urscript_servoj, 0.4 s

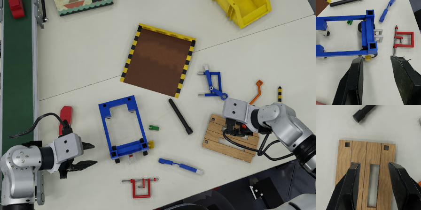R joints -20 -81 21 -8 42 34 49, 264 -222 62, 30 47 -83, 84 -54 -1, 33. L joints -62 70 -44 15 -39 10 -85, 286 130 133, -5 -76 -64, -100 6 1, 33. Camera 78 37 947, 32 -11 -94, -33 -94 0
servoj([-0.3553, -1.4056, 0.3640, -0.1479, 0.7258, 0.5860, 0.8541]) # right
rq_move(151) # right
servoj([-1.0821, 1.2165, -0.7619, 0.2554, -0.6761, 0.1768, -1.4922]) # left
rq_move(153) # left

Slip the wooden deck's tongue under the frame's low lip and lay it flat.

servoj([-0.2901, -1.4423, 0.3331, -0.0761, 0.7298, 0.5395, 0.8546]) # right
rq_move(148) # right
rq_move(150) # left
